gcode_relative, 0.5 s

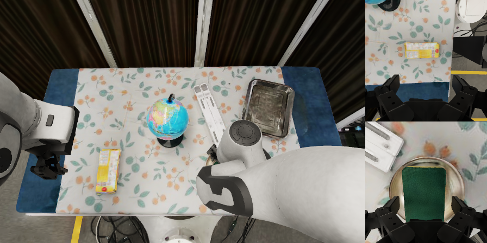R 362 -170 36, 0 -1 -100, -66 -75 1, 85. L 337 254 302, 0 0 -100, -100 1 0, 85. Camera 173 -35 845, 41 1 -91, 0 -100 -1

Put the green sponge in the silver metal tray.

T1 G91 G1 X0.8 Y0.3 Z-11.6 A0.3 B0.0 C0.5 S45.0
